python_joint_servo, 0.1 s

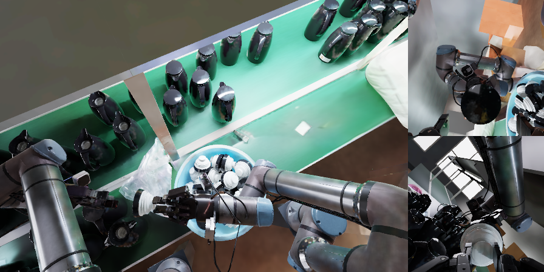R joints 123 -84 137 -233 -64 133, 259 206 384, 45 89 -1, 61 -30 74, 30. L joints 100 -76 91 -18 -139 76, 319 319 385, -45 -89 -4, -17 13 -98, 88. Camera 191 90 1016, 31 -13 -94, -39 -92 0
right.servo_j([2.143, -1.463, 2.399, -4.074, -1.117, 2.326])
right.gripper.move(0.030)
left.servo_j([1.742, -1.331, 1.581, -0.310, -2.418, 1.328])
left.gripper.move(0.088)

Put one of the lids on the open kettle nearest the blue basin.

right.servo_j([2.154, -1.445, 2.378, -4.080, -1.134, 2.330])
right.gripper.move(0.000)
left.servo_j([1.733, -1.309, 1.581, -0.267, -2.412, 1.375])
